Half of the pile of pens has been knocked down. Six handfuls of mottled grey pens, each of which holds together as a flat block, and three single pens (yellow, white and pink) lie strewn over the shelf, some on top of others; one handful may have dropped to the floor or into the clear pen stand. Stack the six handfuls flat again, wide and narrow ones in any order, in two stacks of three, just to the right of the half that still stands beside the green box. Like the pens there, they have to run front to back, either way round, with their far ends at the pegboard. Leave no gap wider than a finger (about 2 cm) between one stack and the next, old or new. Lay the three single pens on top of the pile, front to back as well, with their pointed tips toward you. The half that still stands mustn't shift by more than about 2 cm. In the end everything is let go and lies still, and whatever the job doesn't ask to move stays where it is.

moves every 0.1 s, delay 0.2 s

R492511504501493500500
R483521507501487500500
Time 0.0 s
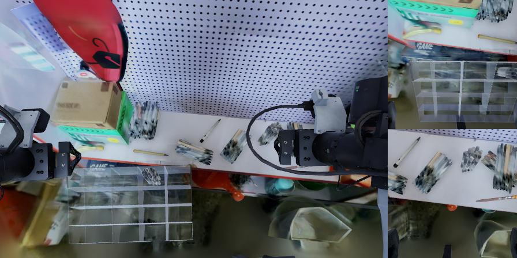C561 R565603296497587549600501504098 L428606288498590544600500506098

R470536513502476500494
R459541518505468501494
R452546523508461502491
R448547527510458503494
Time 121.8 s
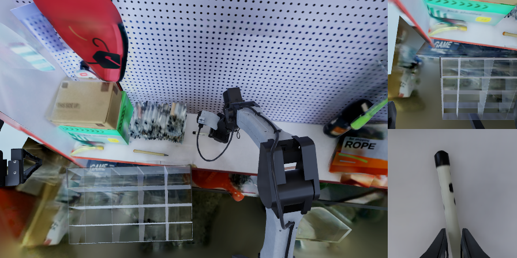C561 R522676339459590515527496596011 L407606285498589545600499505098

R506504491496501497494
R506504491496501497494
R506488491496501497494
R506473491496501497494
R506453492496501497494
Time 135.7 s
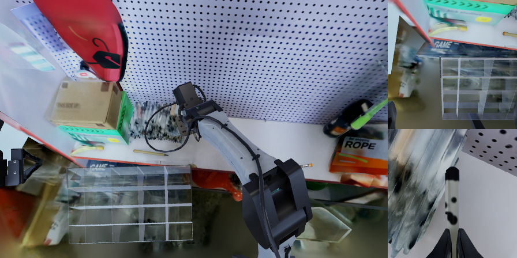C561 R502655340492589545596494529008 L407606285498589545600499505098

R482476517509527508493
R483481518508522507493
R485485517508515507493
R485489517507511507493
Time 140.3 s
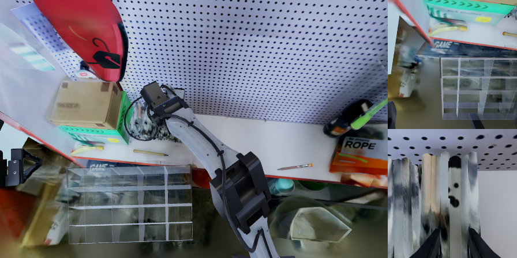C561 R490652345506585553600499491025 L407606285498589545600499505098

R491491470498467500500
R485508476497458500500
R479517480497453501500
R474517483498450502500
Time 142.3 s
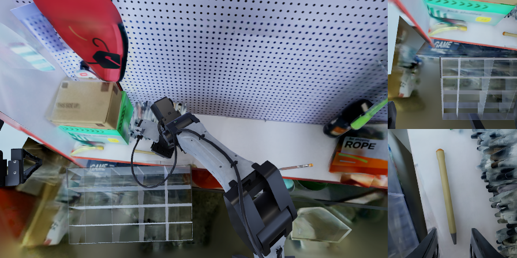C561 R473659319453587515529499596030 L407606285498589545600499505098

R501507496497499500500
R501504498
hold
hold
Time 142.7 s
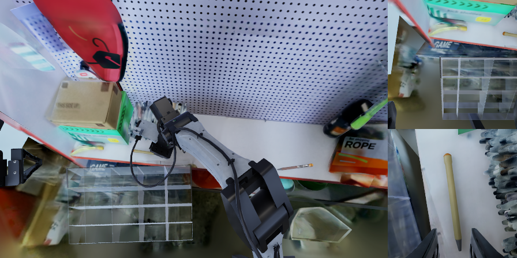C561 R472660318451587511526503597030 L407606285498589545600499505098

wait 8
R497511501
R492521502500499499500
R487532503
R483537504500499499500
R480534504
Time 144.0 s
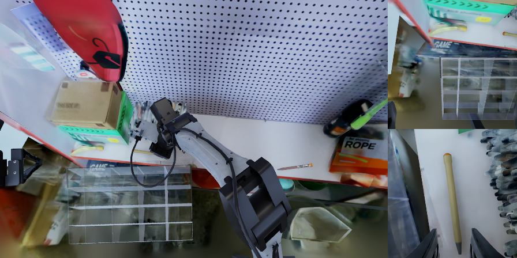C561 R471663319451587510526503597030 L407606285498589545600499505098

R478528503
R480519505503500501500
R483513506503501502500
R487505507503501502500
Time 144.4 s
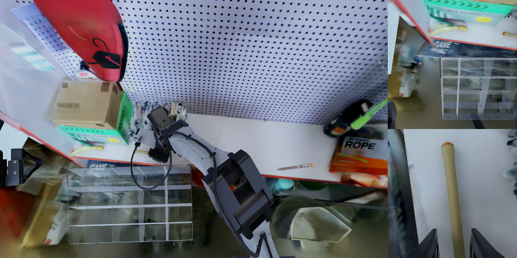C561 R468675319453588507524505597030 L407606285498589545600499505098

R491505504
R494505502
R495504500
R495505500
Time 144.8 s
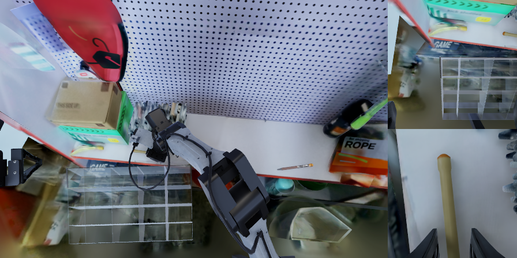C561 R465676320450586509523503597030 L407606285498589545600499505098

R495505500
R496505499
R499504498
R501504498
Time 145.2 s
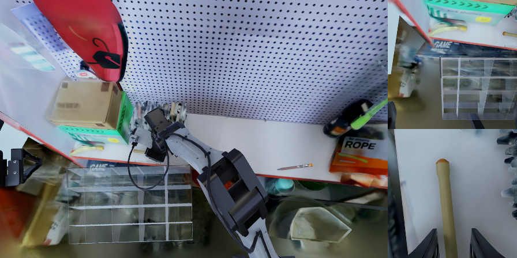C561 R464676321450586510524502597030 L407606285498589545600499505098

R502504498
R502504498
R502504498
R502504498
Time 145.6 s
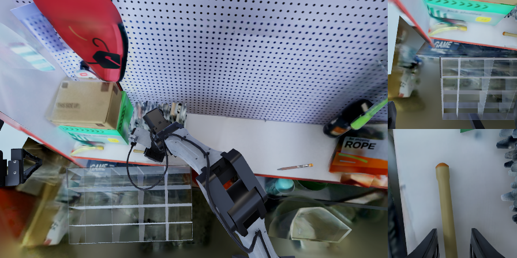C561 R463676321450586511524502597030 L407606285498589545600499505098

R502504497
R502504497
R502504497
R502505498499500499494
R502507498499500499494
R502506497499500499490
R502506497498500499493
R502506496
R501506495
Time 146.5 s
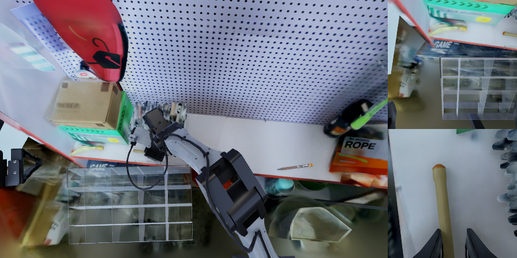C561 R463676322450586512525501597020 L407606285498589545600499505098

R502506495
R502505495
R502506495497499499482
R502505495497499499482
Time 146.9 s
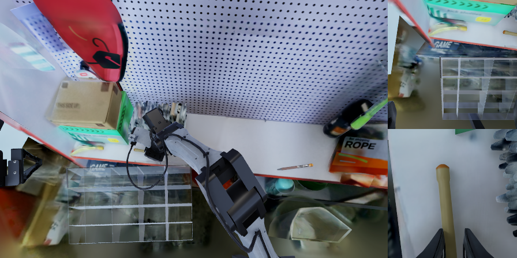C561 R463677322450586512525500597019 L407606285498589545600499505098

R502504494497499499494
R502504495498499499494
R502504495498499499494
R502503495
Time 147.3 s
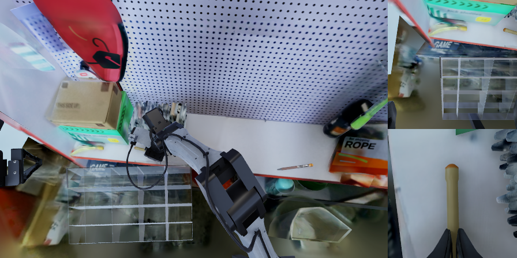C561 R463677322450586512525501597007 L407606285498589545600499505098

R502502495
R503500495
R502498495
R502493495
R502488495
R502478496
R502469497
R500456500
R498444503503500503494
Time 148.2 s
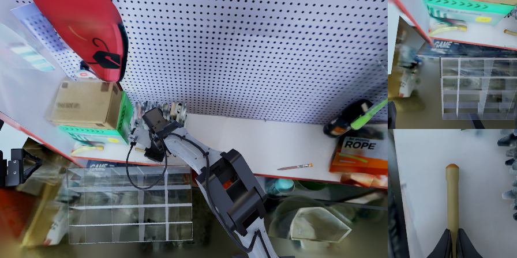C561 R464676320452587509524504597007 L407606285498589545600499505098

R496430508505502504494
R495419512507503506494
R499417518509513507494
R505421522509522507494
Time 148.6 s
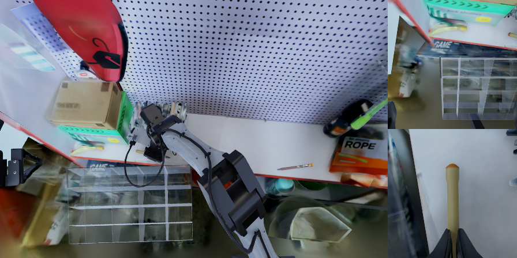C561 R466671318457590503525508596007 L407606285498589545600499505098

R511430525510532506494
R513434531511537506494
R513440534512539506494
R514445534512540507494
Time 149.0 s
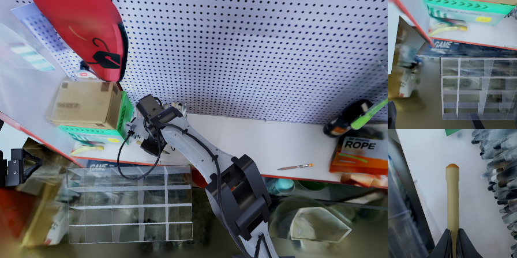C561 R468661321461592512544507590007 L407606285498589545600499505098

R513449534513539507494
R512449534514538507494
R512448535515537507494
R516447542517540506494
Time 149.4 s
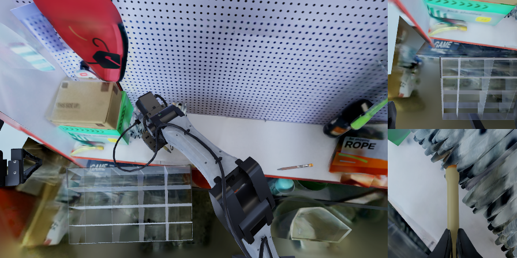C561 R473660325472593523572504569007 L407606285498589545600499505098

R520447548518541506494
R523448555520543505494
R525451563523545504494
R527452570525547502494
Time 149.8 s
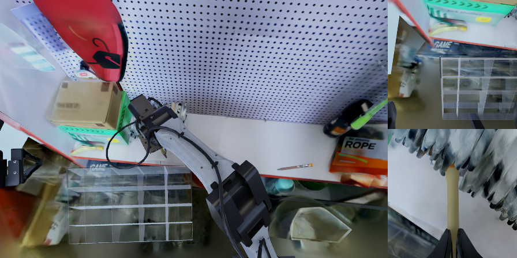C561 R474658323482595525588504548007 L407606285498589545600499505098

R531454576528546501494
R535456582530545500494
R538463589533540499494
R537468596535535499494
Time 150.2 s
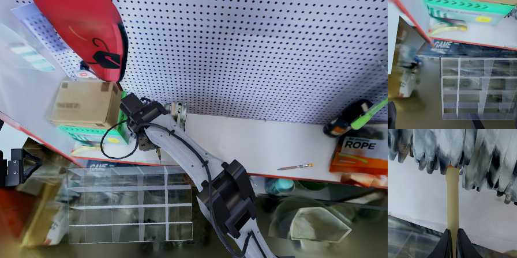C561 R474658322493598521597502523007 L407606285498589545600499505098

R533470600537528501494
R528468602538522503494
R526466601539519504494
R525466601540518504494
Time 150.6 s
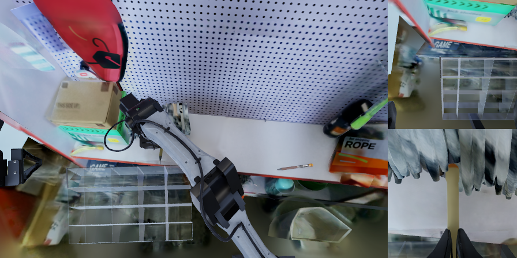C561 R477660323504598517600494506007 L407606285498589545600499505098

R522466600540517505494
R516464596540514506494
R508457573534510507494
R499451552528506507494
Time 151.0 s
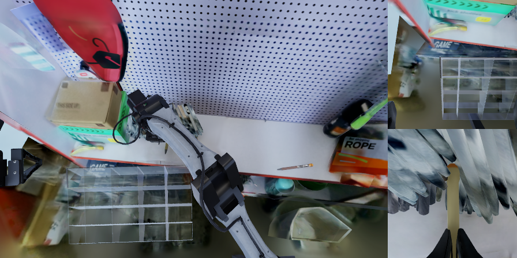C561 R484664333510596525599490496008 L407606285498589545600499505098

R493455532520503507494
R493463517513501507494
R495476506506500505494
R498488499502499503494
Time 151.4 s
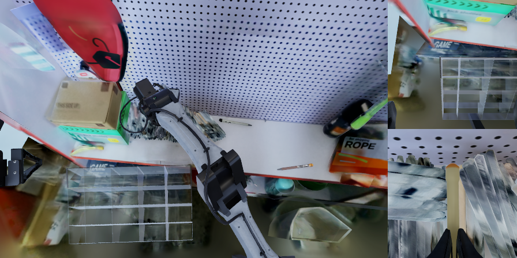C561 R486657349511588546599495487008 L407606285498589545600499505098

R499501496
R500509495496499499494
R500511495496499499494
R500511495496499499494
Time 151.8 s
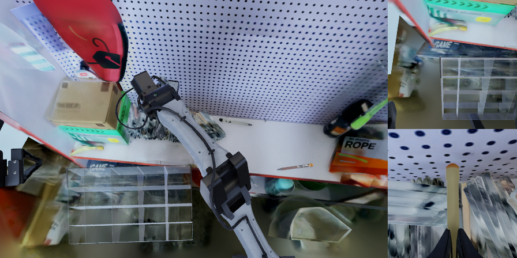C561 R485650351507585552599500487008 L407606285498589545600499505098

R500510496496499499494
R500510496496499499494
R500509497497499499494
R499508499
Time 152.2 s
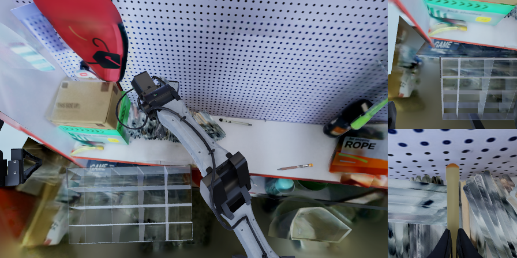C561 R485650350507586551599500487008 L407606285498589545600499505098

R499507500
R500507500
R500506500
R500506500
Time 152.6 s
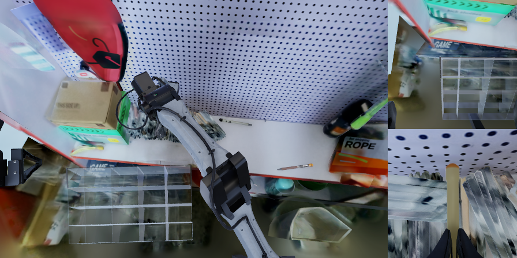C561 R485651349507586550599500487008 L407606285498589545600499505098

R500505500
R500504500
hold
hold
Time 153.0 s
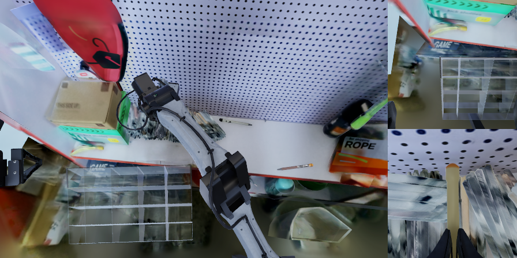C561 R485652349507587549599499487008 L407606285498589545600499505098

R499498502
R499498502
R499498501
R499498501
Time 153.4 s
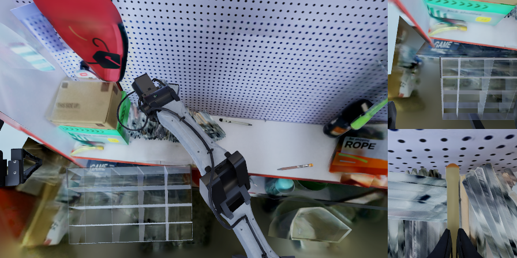C561 R485653349507587549599499487008 L407606285498589545600499505098

R499491497
R499484493502500500494
R498473487
R498463481503499500494
R506453474504499500494
R516443471505500501494
R531443472505501502494
R539449477505501503494
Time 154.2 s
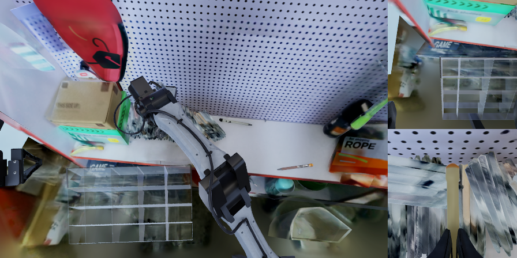C561 R485651344508588547599496490008 L407606285498589545600499505098

R551463478504501502494
R560473481503501502494
R570482483503501503494
R573483486504499504494
